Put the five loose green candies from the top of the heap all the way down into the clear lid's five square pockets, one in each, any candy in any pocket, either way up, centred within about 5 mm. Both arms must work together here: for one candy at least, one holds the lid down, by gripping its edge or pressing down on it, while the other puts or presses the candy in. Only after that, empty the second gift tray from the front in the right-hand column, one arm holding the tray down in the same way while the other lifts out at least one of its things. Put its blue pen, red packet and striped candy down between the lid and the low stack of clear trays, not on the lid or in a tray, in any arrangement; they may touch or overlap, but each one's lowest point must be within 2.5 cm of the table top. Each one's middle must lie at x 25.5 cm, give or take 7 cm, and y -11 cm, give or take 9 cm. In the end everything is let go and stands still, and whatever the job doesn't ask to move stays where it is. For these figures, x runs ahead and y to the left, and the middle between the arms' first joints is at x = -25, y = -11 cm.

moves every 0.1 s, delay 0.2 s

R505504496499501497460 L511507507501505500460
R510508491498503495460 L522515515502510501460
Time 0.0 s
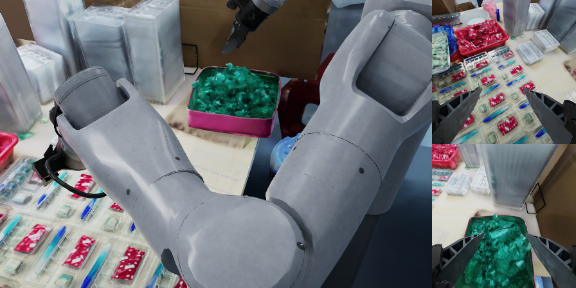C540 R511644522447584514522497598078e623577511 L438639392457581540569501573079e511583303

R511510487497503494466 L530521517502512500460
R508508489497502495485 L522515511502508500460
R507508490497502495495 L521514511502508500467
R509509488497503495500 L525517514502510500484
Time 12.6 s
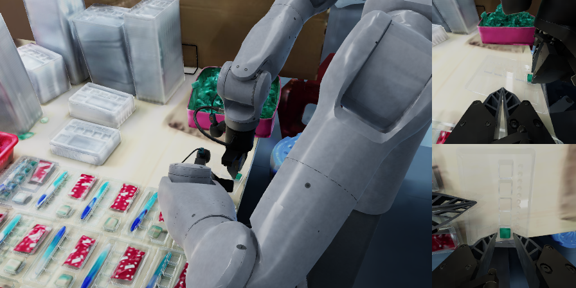C540 R518686440500600500542500591030e560590499 L500686434511564576599500485000e513609319

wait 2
R500486500500503500500
R500471500500507500500
R497463501500512501500
R497464503500516501500
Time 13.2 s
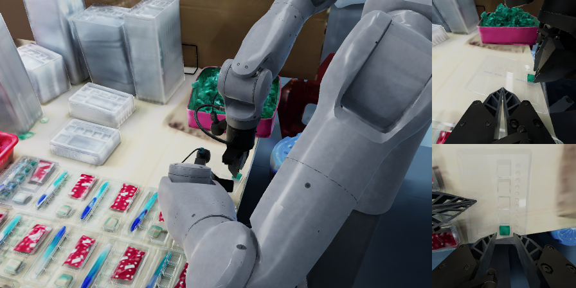C540 R519683440501600500545500589030e560589500 L500686434511564576599500485000e513609319

R497472516500518500500
R497479528500518500500
R497489523501511501500
R498495524500508501500
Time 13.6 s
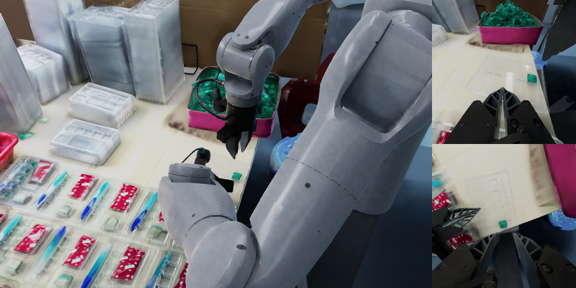C540 R518671443501600500564500577030e563585504 L500686434511564576599500485000e513609319

R499498531500510500500
R498499540500513500500
R497499540500513500500
R497499540500512500500
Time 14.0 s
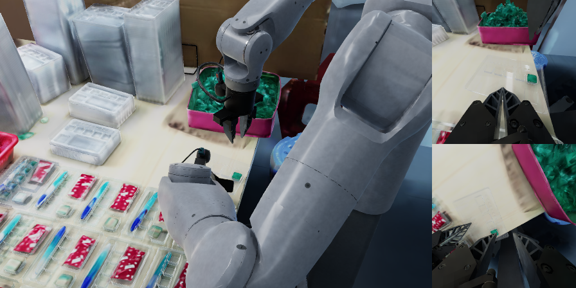C540 R518669452500600500573500569030e569582508 L500686434511564576599500485000e513609319

R497499539500512501500
R497499540501512500500
R498499540501512500500
R497499537500512500500
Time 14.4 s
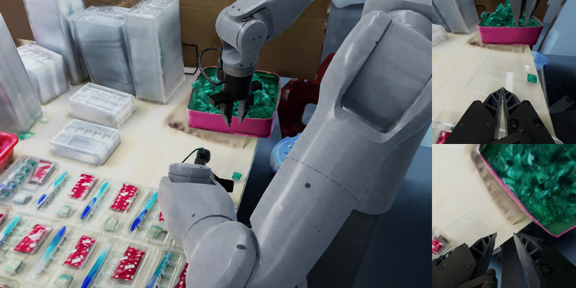C540 R517669469500600500584500554030e578580512 L500686434511564576599500485000e513609319

R498499524500508500500
R498499520500506501500e510505501
R498499518500506501500e510506501
R501501519500506499500
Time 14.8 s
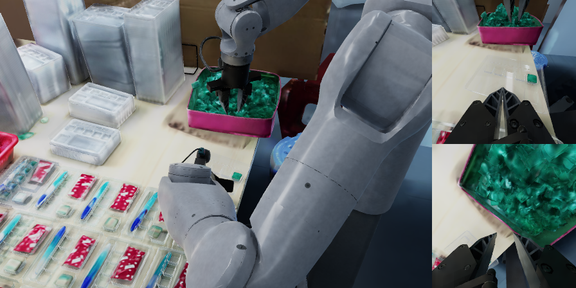C540 R516669481500600500590500543030e583579513 L500686434511564576599500485000e513609319

R500501515500505499500
R499500512500504500500
R500500510500503500500
R500499508
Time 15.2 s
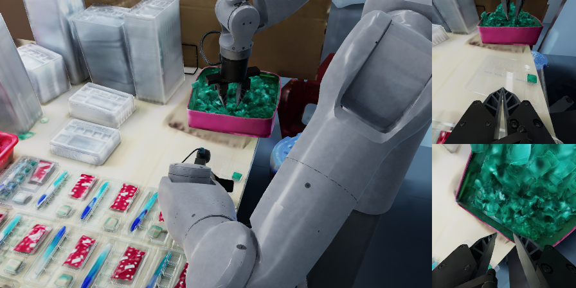C540 R515669487500600500593500536030e585580514 L500686434511564576599500485000e513609319

R500499507500502500500
R499499506500503500500e505506500
R499500507e505507499
R500501506499502500500
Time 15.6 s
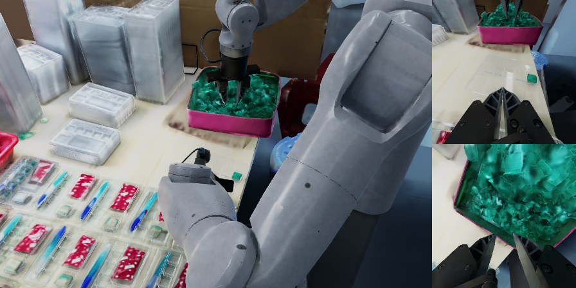C540 R515669490500600500594500534030e586580514 L500686434511564576599500485000e513609319

R501501505
R500500503
hold
hold
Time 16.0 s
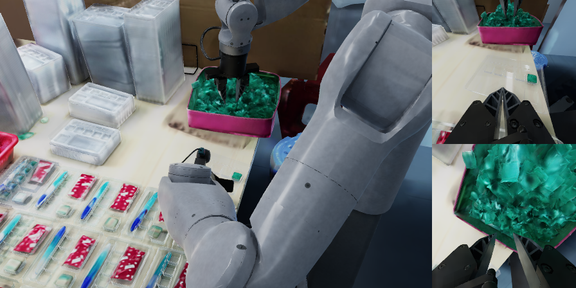C540 R515669492500600500595500532030e587582513 L500686434511564576599500485000e513609319

hold
R500509500
R500517499
R502520499501501500500
R501517499
R501513499
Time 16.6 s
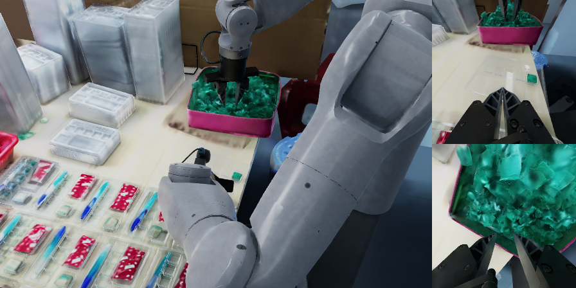C540 R515673492500600500595500531030e587583513 L500686434511564576599500485000e513609319

R500507499
R500506499
R500507499e501509497
R500507499e501510497
